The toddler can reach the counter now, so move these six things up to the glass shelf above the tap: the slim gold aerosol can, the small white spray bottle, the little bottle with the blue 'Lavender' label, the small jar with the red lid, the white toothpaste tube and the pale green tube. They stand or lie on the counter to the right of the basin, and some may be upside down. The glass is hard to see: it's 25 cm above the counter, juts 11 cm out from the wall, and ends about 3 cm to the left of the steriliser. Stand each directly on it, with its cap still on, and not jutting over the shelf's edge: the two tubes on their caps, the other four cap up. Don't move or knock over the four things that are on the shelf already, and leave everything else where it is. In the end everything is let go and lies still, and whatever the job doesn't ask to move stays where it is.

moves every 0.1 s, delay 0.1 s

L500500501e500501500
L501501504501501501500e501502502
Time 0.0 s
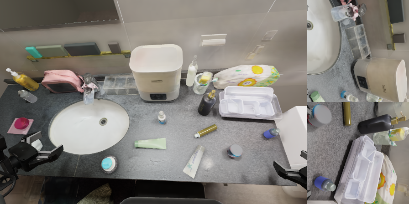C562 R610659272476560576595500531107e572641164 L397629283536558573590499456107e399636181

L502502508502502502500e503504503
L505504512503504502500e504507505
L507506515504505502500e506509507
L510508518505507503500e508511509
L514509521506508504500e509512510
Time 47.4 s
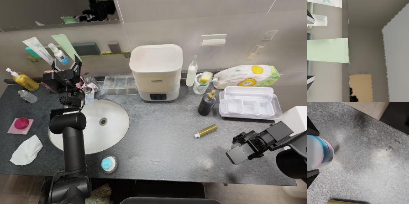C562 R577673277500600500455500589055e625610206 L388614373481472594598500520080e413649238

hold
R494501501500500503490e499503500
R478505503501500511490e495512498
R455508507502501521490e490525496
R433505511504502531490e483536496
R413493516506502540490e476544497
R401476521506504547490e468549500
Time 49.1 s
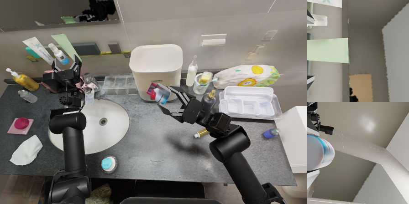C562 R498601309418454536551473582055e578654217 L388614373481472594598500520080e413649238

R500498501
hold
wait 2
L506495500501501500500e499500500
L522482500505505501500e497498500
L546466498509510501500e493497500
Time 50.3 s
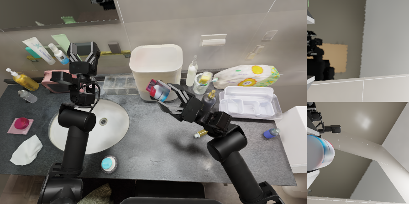C562 R497599309420452536552474581055e577655218 L436586360514447584598493479080e405645237

L603484438503532487500e480488494
L592495432498533484500e480487493
L577506432491531482500e480486493
L561516436484528481500e480486492
L546522441480526481500e481485491
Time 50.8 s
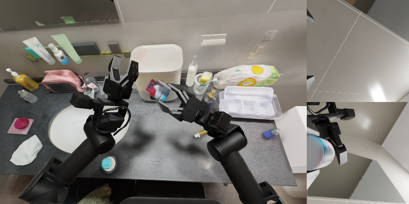C562 R497599309420452536552474581055e577655218 L477584326539446574566460436080e394638234

L533527449477522483500e482485490
L523529458475517486500e484486491
L516529466475513488500e486487492
L510526473478510490500e489489493
L506520480484507493500e492492495
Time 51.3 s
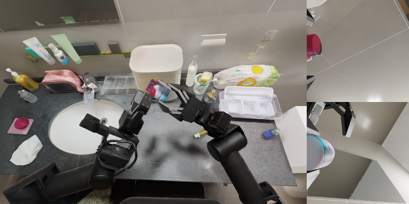C562 R497599309420452536552474581055e577655218 L487596307549466580536424446080e387632231

L503512488490504496500e495495497
L501505495496501498500e498498499
hold
hold
hold
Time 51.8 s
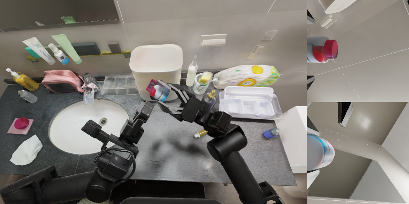C562 R497599309420452536552474581055e577655218 L488601303552474581529416455080e386631231

hold
L507497514e509507511
L522491539e527518532
L526484544e532518538
L513485523e518508522
L503493506
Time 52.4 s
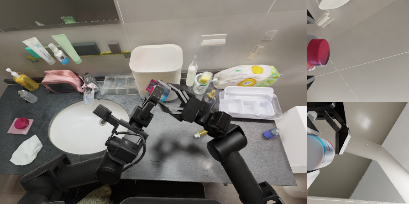C562 R497599309420452536552474581055e577655218 L495598315552474582529416455080e394636239

hold
hold
hold
hold
L501500500500500501460
L500500500500500501460
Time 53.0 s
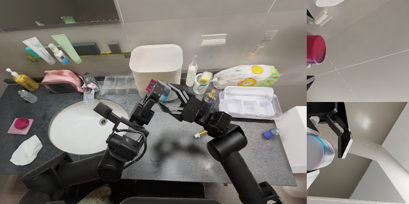C562 R497599309420452536552474581055e577655218 L496597316552474582529416454075e395636241

L500499499500500500460
L500500499500500500460
L500500500500500500460
L500500500500500500460
R500500500500500500532
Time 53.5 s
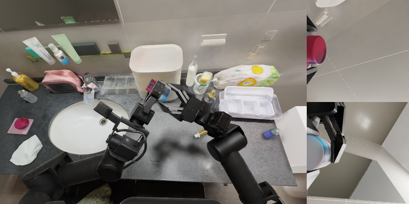C562 R497599309420452536552474581055e577655218 L496597316552474582530416455055e395636241

R500500500500500500532
R500500500500500500528
R500500500500500500509
hold
hold
